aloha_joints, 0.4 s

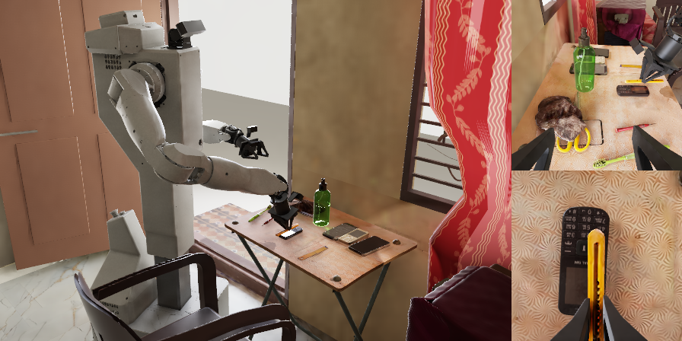R joints -63 -40 96 91 -53 -45 13, 560 -47 49, 14 34 -93, 92 -38 0, 11. L joints -47 20 12 -137 17 16 20, 347 233 229, 87 -42 -27, -43 -90 1, 62. Camera 1027 -1642 889, -33 88 -34, 94 35 0
[-0.825, 0.349, 0.208, -2.398, 0.301, 0.274, 0.353, 0.69, -1.094, -0.705, 1.681, 1.587, -0.932, -0.780, 0.235, 0.12]

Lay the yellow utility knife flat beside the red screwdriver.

[-0.825, 0.349, 0.208, -2.398, 0.301, 0.274, 0.353, 0.69, -1.075, -0.659, 1.684, 1.651, -0.837, -0.800, 0.271, 0.04]
